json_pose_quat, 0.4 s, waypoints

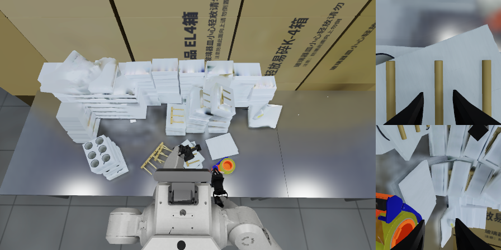R 308 -183 176, 92 8 -37, 38 -5 92, 32. L 439 -26 83, 13 -34 -93, -94 -34 0, 33. Camera 31 -24 1501, 41 1 -91, 1 -100 -1
{"right": {"position": [0.308, -0.183, 0.176], "rotation": [0.361, 0.584, 0.588, 0.429], "gripper": 0.032}, "left": {"position": [0.439, -0.026, 0.083], "rotation": [0.105, 0.805, -0.564, 0.154], "gripper": 0.033}}

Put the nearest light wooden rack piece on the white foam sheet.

{"right": {"gripper": 0.034}, "left": {"position": [0.428, -0.001, 0.137], "rotation": [0.107, 0.805, -0.563, 0.154], "gripper": 0.034}}
